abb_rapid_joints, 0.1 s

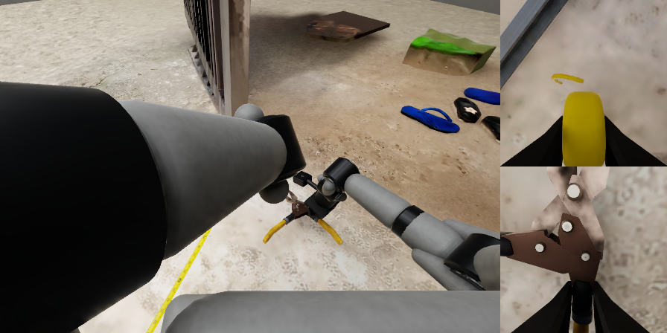R joints -16 24 -34 -90 0 69 -28, 499 -140 84, 14 13 -98, 65 -76 -1, 18. L joints -55 -44 127 -65 -129 -1 -35, 541 151 113, 40 -13 -91, -30 -95 0, 30. Torso joints 12. Base. Camera 66 59 747, 69 0 -72, 0 -100 0
T_ROB_R: MoveAbsJ [-15.6,23.8,-33.9,-90.0,-0.1,68.7,-28.3], vmax, fine, tool0;
T_ROB_R: g_MoveTo 17.7;
T_ROB_L: MoveAbsJ [-55.3,-44.1,126.5,-64.5,-128.9,-0.8,-35.4], vmax, fine, tool0;
T_ROB_L: g_MoveTo 30.4;
Set_torso [12.2];
Set_base [0.0,0.0,0.0];

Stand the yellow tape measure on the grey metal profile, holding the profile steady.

T_ROB_R: MoveAbsJ [-15.6,24.2,-33.9,-90.0,-0.1,68.7,-28.3], vmax, fine, tool0;
T_ROB_R: g_MoveTo 0.0;
T_ROB_L: MoveAbsJ [-55.3,-44.3,126.5,-64.5,-128.9,-0.8,-35.4], vmax, fine, tool0;
T_ROB_L: g_MoveTo 0.0;
Set_base [0.4,5.7,0.8];
